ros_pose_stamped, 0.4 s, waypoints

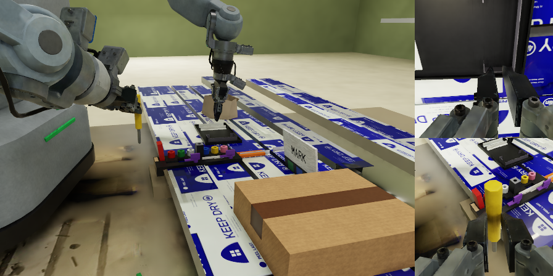R 237 -85 277, 23 84 -49, 97 -26 0, 13. L 416 287 151, -10 -5 -99, 21 -98 2, 9. Camera 379 -722 448, 1 94 -34, 100 -1 0
right_pose: {position: {x: 0.2370, y: -0.0847, z: 0.2768}, orientation: {x: -0.687, y: -0.525, z: -0.398, w: 0.307}}
right_gripper: {position: 0.0128}
left_pose: {position: {x: 0.4162, y: 0.2873, z: 0.1513}, orientation: {x: 0.993, y: 0.106, z: -0.051, w: 0.018}}
left_gripper: {position: 0.0094}

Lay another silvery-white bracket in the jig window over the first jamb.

right_pose: {position: {x: 0.2373, y: -0.0847, z: 0.2770}, orientation: {x: -0.687, y: -0.525, z: -0.399, w: 0.306}}
right_gripper: {position: 0.0000}
left_pose: {position: {x: 0.4186, y: 0.3977, z: 0.1521}, orientation: {x: 0.994, y: 0.101, z: -0.047, w: 0.014}}
left_gripper: {position: 0.0148}
